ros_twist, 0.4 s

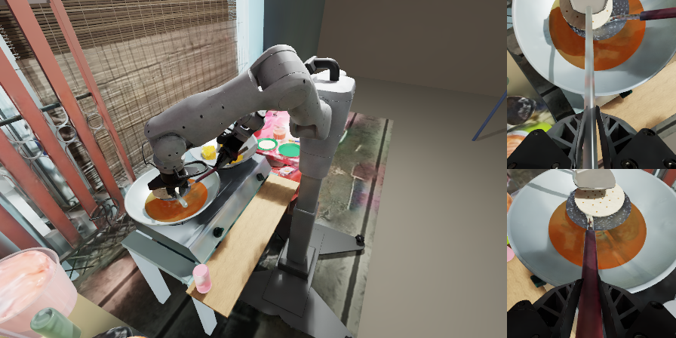R 352 262 486, 42 47 -78, 72 -69 -3, 20. L 334 523 557, 19 -12 -97, -55 -83 -1, 12. Camera -119 907 1103, 33 -71 -62, -91 -42 0

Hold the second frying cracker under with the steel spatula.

right_twist: {linear: {x: 0.000, y: 0.000, z: 0.000}, angular: {x: 0.00, y: 0.00, z: 0.00}}
right_gripper: {position: 0.000}
left_twist: {linear: {x: -0.140, y: 0.061, z: -0.001}, angular: {x: -0.13, y: -0.22, z: -0.23}}
left_gripper: {position: 0.000}
